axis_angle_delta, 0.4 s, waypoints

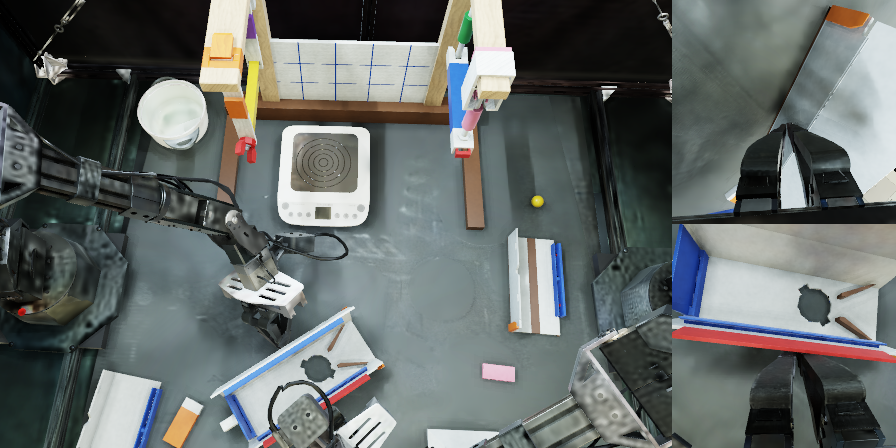R -170 39 35, 52 32 -79, 69 -71 16, 0. L -73 111 36, -58 -36 -73, -30 -74 61, 0. Camera -183 23 836, 36 2 -93, 5 -100 0

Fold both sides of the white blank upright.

right position: 1.0 0.9 1.0; rotation: 0.82 0.57 0.01 1.4
left position: -1.1 -0.7 0.3; rotation: -0.94 -0.26 -0.22 1.0
